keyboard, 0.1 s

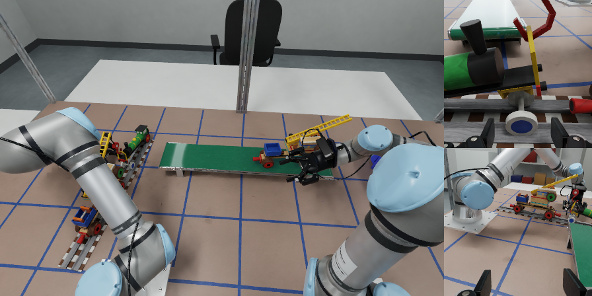R 235 675 500, -94 31 -16, -19 -8 98, 72. L -477 860 686, 87 47 -17, -19 -1 -98, 61. Camera 897, 1 74 67, 100 -1 0

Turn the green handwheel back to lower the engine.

R> x1 L> a1 z11
